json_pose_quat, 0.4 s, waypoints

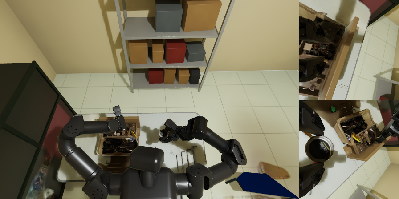R 357 -95 274, 32 56 -77, 87 -50 0, 68. L 469 258 210, 38 30 -87, 40 -91 -14, 36. Camera -112 -24 1392, 57 2 -82, 0 -100 -2
{"right": {"position": [0.357, -0.095, 0.274], "rotation": [0.172, -0.813, -0.471, -0.295], "gripper": 0.068}, "left": {"position": [0.469, 0.258, 0.210], "rotation": [0.116, -0.951, -0.182, -0.222], "gripper": 0.036}}

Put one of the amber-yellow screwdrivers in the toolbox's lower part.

{"right": {"rotation": [0.173, -0.813, -0.471, -0.294], "gripper": 0.057}, "left": {"position": [0.459, 0.230, 0.208], "rotation": [0.095, -0.953, -0.211, -0.195]}}
